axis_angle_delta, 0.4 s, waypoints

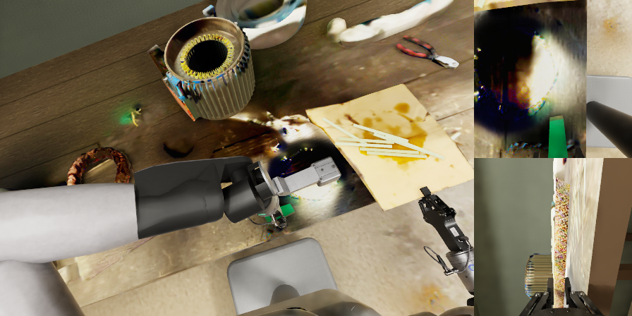R 207 -416 45, 100 5 0, 0 1 -100, 13. L 268 -65 70, 2 -17 -99, -100 -9 0, 50. Camera 150 -35 719, 40 4 -91, -26 -95 -16

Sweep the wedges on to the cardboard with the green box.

right position: 0.2 -0.1 -2.3; rotation: -0.48 0.64 -0.60 0.8; gripper: 0.0
left position: 0.0 0.0 0.0; gripper: 5.1
